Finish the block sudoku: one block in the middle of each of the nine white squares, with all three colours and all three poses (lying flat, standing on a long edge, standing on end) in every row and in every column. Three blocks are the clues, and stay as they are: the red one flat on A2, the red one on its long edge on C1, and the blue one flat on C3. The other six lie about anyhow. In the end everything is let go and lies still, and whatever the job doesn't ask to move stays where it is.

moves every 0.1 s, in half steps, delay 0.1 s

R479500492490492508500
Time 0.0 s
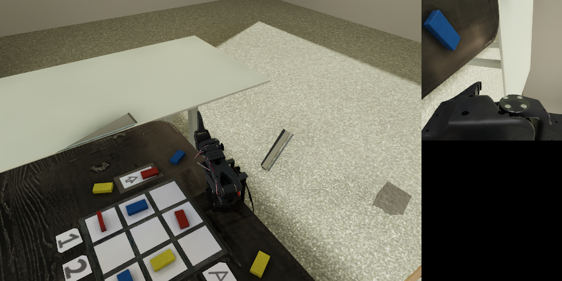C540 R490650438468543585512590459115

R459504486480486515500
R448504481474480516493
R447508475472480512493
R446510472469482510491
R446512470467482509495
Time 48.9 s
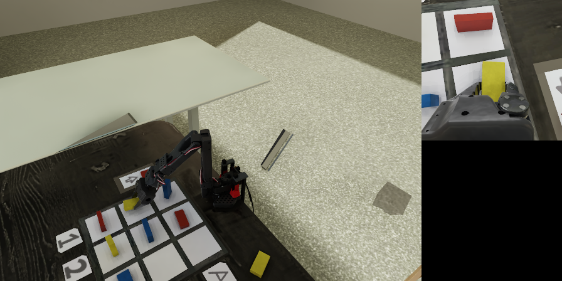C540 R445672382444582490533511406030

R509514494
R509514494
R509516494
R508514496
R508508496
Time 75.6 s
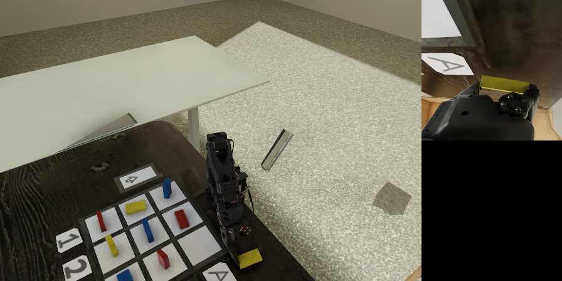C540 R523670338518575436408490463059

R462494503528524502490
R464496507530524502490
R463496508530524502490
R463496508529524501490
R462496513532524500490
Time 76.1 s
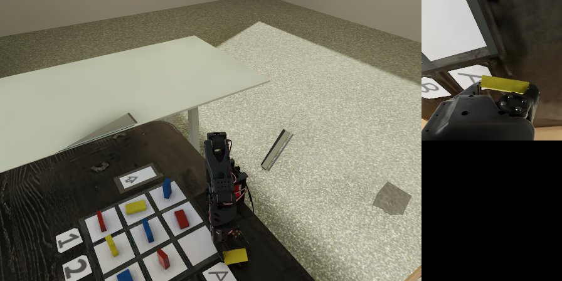C540 R514669340505590458402496480059

R462496513530524499490
R465496512530526499490
R467496516531526497490
R467496516531526497490
R469496517532526496490
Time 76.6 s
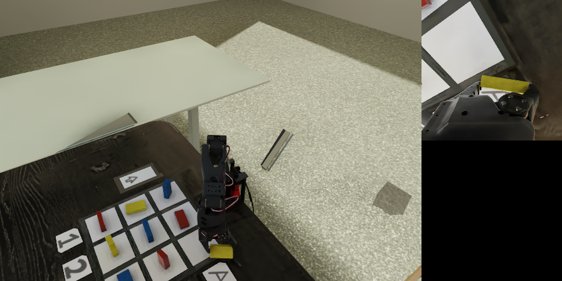C540 R505668344500599486400500500059

R470496518531524494490
R472496519531524494490
R475496519529524493490
R475498519529524493490
R475496522527526492490
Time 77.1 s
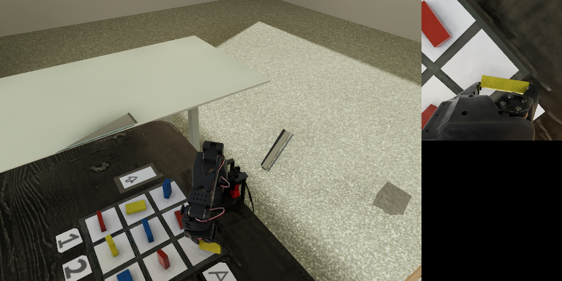C540 R499668348504599512402502518059

R474496523527526492490
R478502521525524493490
R482508519522522493490
R486506512516516494490
R491508506509508497490
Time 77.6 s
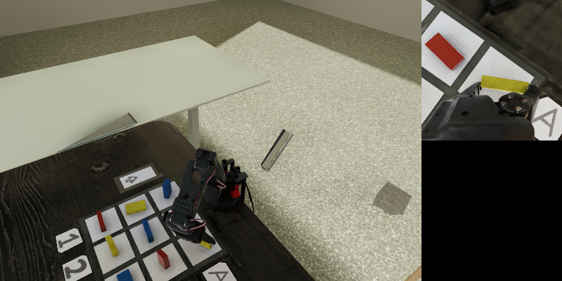C540 R494668354515593534407501537059

R495512504504506498490
R496512502504506498490
R496514502504504498490
R494514501503504499490
R496510499
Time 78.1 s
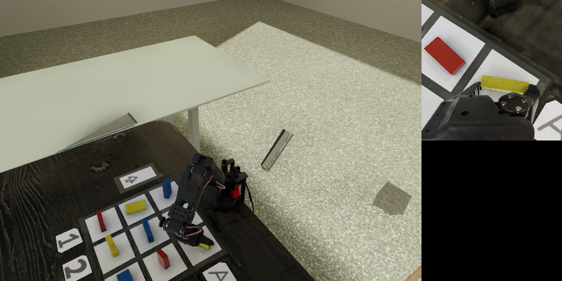C540 R493671355519589541409501540059

R494504498
R494500498
R496500499
hold
hold
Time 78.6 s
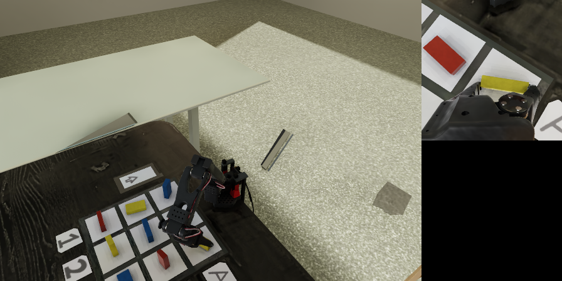C540 R493672355520589541409501541059

hold
hold
hold
R500500500500500500516
R500500500500500500516
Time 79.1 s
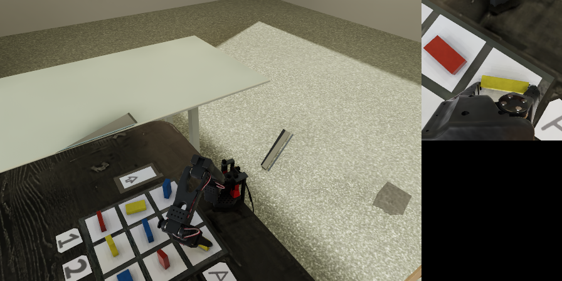C540 R493672355520589541409501542059

R500500500500500500513
R500500500
hold
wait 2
R496496502500504500500
R492490504500508500500
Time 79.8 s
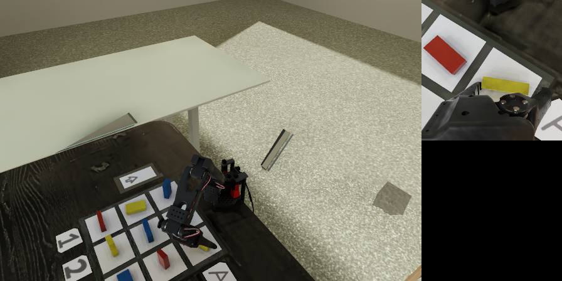C540 R493672355520589541409501542072

R494472501492504504500
R497456498482502509500
R503444502474498513500
R511442512474498513500
R514448519471498514500
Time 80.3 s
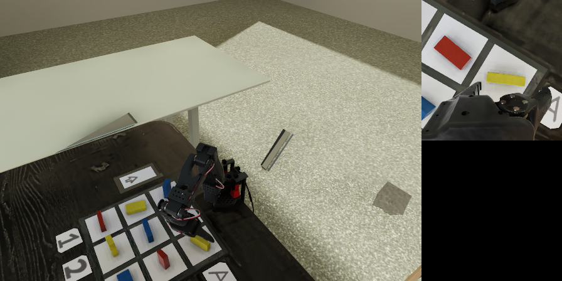C540 R491663355513596524410501545072

R515454525471498514500
R511464522470500516500
R509472516467500516500
R508484513478500511500
R506492512485500507500
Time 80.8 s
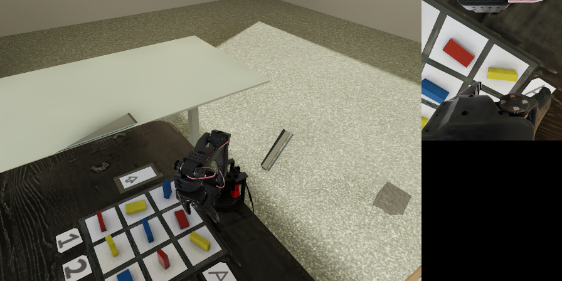C540 R493652359500600496411501545072

R505494513485500507500
R505496513485500507500
R506498509489500505500
R504500505
hold
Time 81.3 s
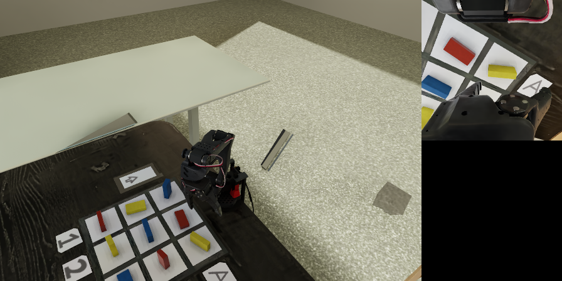C540 R494650362494599484411501545072

hold
hold
hold
hold
hold
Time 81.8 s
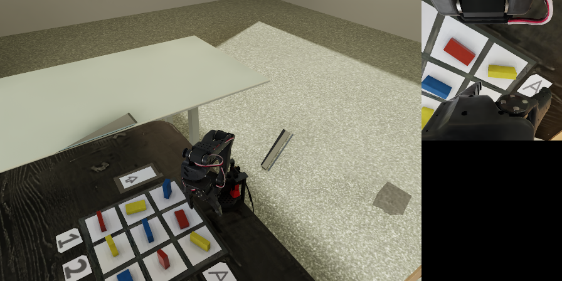C540 R494651362494599484411501545072

hold
hold
hold
hold
hold
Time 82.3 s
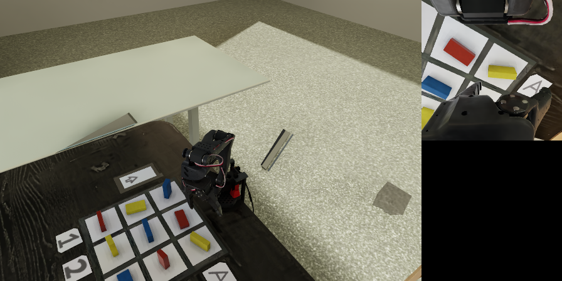C540 R494651362494599484411502545072

hold
hold
hold
hold
hold
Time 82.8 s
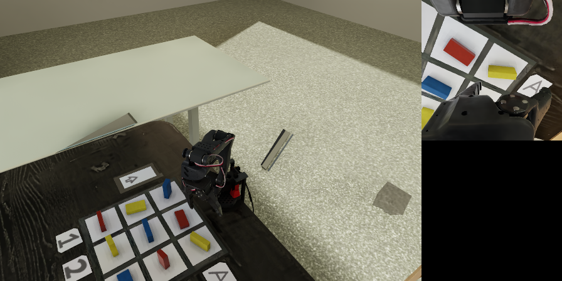C540 R494651362494599484411502545072

done
